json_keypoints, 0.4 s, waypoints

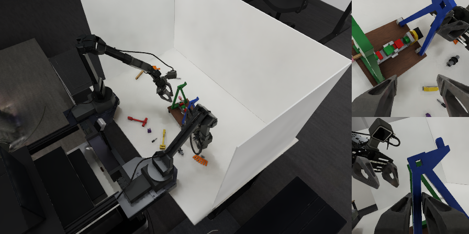R 332 -99 164, 28 90 35, 93 -16 -33, 11. L 292 17 196, 26 -58 -77, -67 -69 29, 54. Camera -222 -696 1231, 36 46 -81, 79 -61 0
{"right": {"points": [298.8, -206.9, 122.7, 317.5, -96.8, 169.3, 346.4, -101.7, 159.0]}, "left": {"points": [260.7, 86.5, 288.5, 267.6, -8.5, 206.6, 317.1, 42.6, 185.2]}}

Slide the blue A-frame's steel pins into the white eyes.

{"right": {"points": [300.8, -206.7, 122.0, 324.6, -98.0, 168.0, 343.2, -101.1, 161.3]}, "left": {"points": [260.8, 86.6, 288.6, 267.5, -8.6, 206.8, 317.4, 42.9, 185.2]}}
